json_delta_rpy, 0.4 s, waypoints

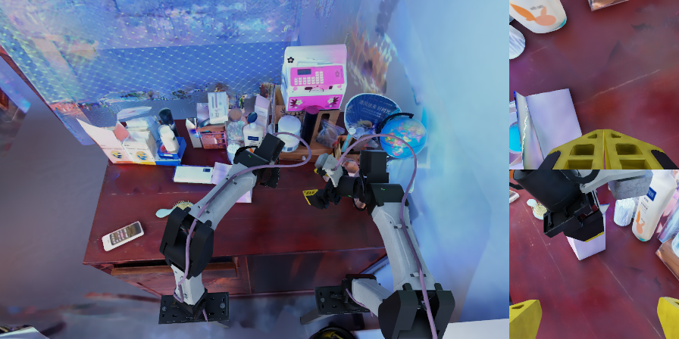R 290 -131 237, 45 73 -52, 85 -53 -1, 80. L 368 1 150, 41 -15 -90, -37 -93 -1, 0. Camera -97 50 974, 51 -2 -86, -5 -100 -1

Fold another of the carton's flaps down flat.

{"right": {"position": {"x": 0.0, "y": 0.0, "z": 0.2}, "grip": 0.85}, "left": {"position": {"x": 8.8, "y": 55.5, "z": 12.9}, "rotation": {"roll": -0.9, "pitch": 0.1, "yaw": -0.7}}}
